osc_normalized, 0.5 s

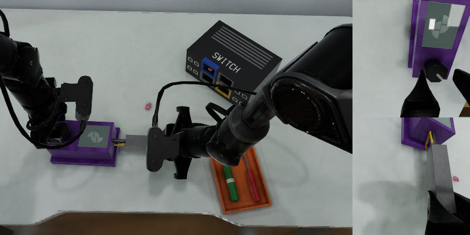R 299 20 49, 37 53 -77, 91 -4 41, 24. L 306 237 99, -2 0 -100, -100 -6 2, 47. Camera 1 0 707, 48 -1 -88, 0 -100 1

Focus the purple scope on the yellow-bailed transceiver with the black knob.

[0.000, 0.000, 0.000, 0.000, 0.000, 0.000, 1.00, 0.005, 0.003, -0.078, -0.001, -0.003, -0.007, 0.92]
